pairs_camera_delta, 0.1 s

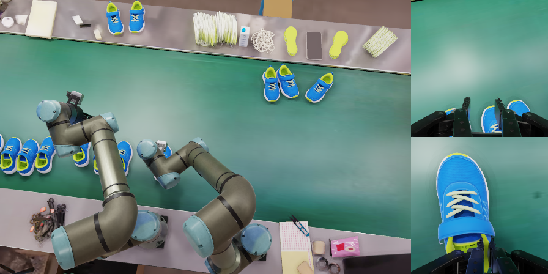R -177 150 1727, 13 34 93, 97 16 -19, 8. L -481 -82 1596, 13 1 99, 93 35 -12, 35. Camera 1714, 0 -32 -95

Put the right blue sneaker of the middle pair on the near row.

R: position x=+0 y=+1 z=+2 rotation rx=-0.3 ry=+0.4 rz=-0.1 grip=+17 | L: position x=+0 y=+0 z=+0 grip=+1
